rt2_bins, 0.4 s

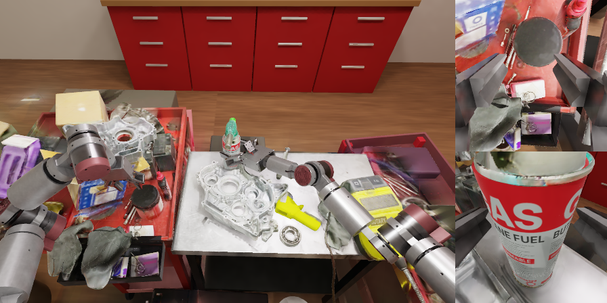R 678 73 101, 66 63 -41, 69 -72 1, 81. L 479 401 113, 26 5 -96, 16 -99 -1, 50. Camera -7 45 857, 66 4 -75, 4 -100 -1

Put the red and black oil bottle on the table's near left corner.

0 128 128 128 128 128 128 0 191 100 115 130 104 143 101
